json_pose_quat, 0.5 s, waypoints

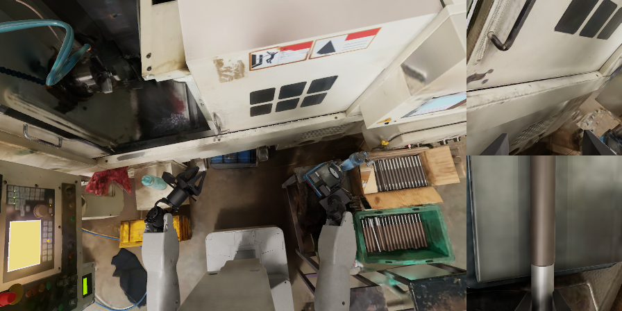R 345 -425 52, 43 -21 -88, 44 -80 41, 11. L 456 103 300, 71 -70 -11, -56 -65 50, 43. Base. Head -10 52. Camera 306 -71 1150, 23 6 -97, -9 -99 -8
{"right": {"position": [0.345, -0.425, 0.052], "rotation": [0.167, 0.931, 0.267, 0.182], "gripper": 0.011}, "left": {"position": [0.456, 0.103, 0.300], "rotation": [0.406, 0.739, -0.091, 0.530], "gripper": 0.043}, "base": [0.000, 0.000, 0.000], "head": [-0.174, 0.914]}

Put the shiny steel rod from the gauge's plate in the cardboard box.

{"right": {"position": [0.333, -0.429, 0.083], "rotation": [0.170, 0.930, 0.269, 0.184], "gripper": 0.000}, "left": {"position": [0.457, 0.104, 0.300], "rotation": [0.408, 0.739, -0.093, 0.529], "gripper": 0.044}, "base": [0.000, 0.000, 0.001]}
